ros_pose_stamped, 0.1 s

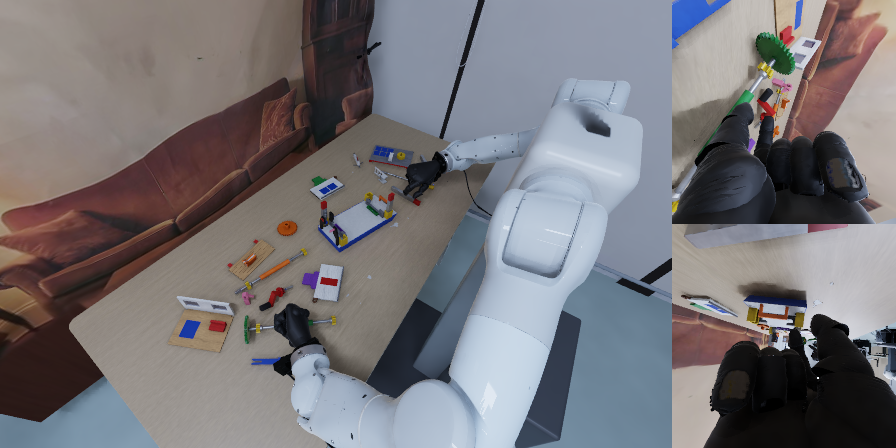R 334 -218 78, -18 66 -73, -74 -58 -34, 25, tips 8 -131 188, 6 -165 191, -6 -136 119, 4 -135 105, 26 -135 103. L 390 416 65, 51 -1 -86, 62 -68 38, 25, tips 16 135 191, 19 171 188, -2 143 106, 14 142 90, 39 133 86. Camera 75 610 843, 39 -54 -75, -81 -59 0
right_pose: {position: {x: 0.3343, y: -0.2177, z: 0.0783}, orientation: {x: -0.858, y: 0.357, z: 0.226, w: 0.292}}
right_gripper: {position: 0.0254}
right_thumb: {thumb_x: 0.0081, thumb_y: -0.1315, thumb_z: 0.1885}
right_index: {index_x: 0.0064, index_y: -0.1650, index_z: 0.1909}
right_middle: {middle_x: -0.0057, middle_y: -0.1359, middle_z: 0.1189}
right_ring: {ring_x: 0.0041, ring_y: -0.1345, ring_z: 0.1050}
right_little: {little_x: 0.0256, little_y: -0.1354, little_z: 0.1029}
left_pose: {position: {x: 0.3897, y: 0.4164, z: 0.0646}, orientation: {x: 0.885, y: 0.382, z: 0.242, w: 0.111}}
left_gripper: {position: 0.0254}
left_thumb: {thumb_x: 0.0163, thumb_y: 0.1348, thumb_z: 0.1909}
left_index: {index_x: 0.0190, index_y: 0.1711, index_z: 0.1878}
left_middle: {middle_x: -0.0015, middle_y: 0.1426, middle_z: 0.1058}
left_ring: {ring_x: 0.0141, ring_y: 0.1423, ring_z: 0.0899}
left_little: {little_x: 0.0394, little_y: 0.1333, little_z: 0.0860}

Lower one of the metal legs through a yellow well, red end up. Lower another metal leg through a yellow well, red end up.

right_pose: {position: {x: 0.3340, y: -0.2226, z: 0.0761}, orientation: {x: -0.879, y: 0.335, z: 0.207, w: 0.270}}
right_gripper: {position: 0.0279}
right_thumb: {thumb_x: 0.0082, thumb_y: -0.1315, thumb_z: 0.1885}
right_index: {index_x: 0.0065, index_y: -0.1648, index_z: 0.1908}
left_pose: {position: {x: 0.3864, y: 0.4225, z: 0.0607}, orientation: {x: 0.882, y: 0.390, z: 0.239, w: 0.112}}
left_gripper: {position: 0.0282}
left_thumb: {thumb_x: 0.0168, thumb_y: 0.1351, thumb_z: 0.1906}
left_index: {index_x: 0.0194, index_y: 0.1703, index_z: 0.1873}
